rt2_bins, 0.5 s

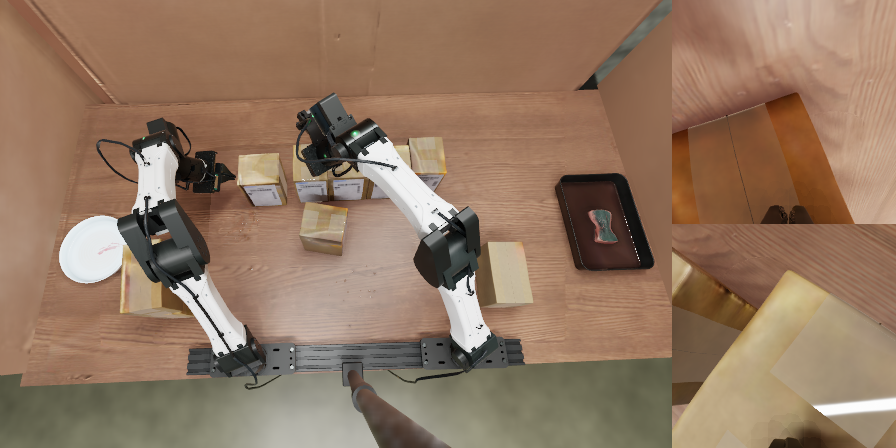R 454 97 165, 30 47 -83, 59 -77 -22, 0. L 455 318 83, 22 -50 -84, 94 -10 31, 4. Camera 34 43 908, 32 0 -95, -3 -100 -1

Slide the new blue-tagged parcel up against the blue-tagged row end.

0 126 126 115 128 128 128 255 124 127 110 135 70 88 255
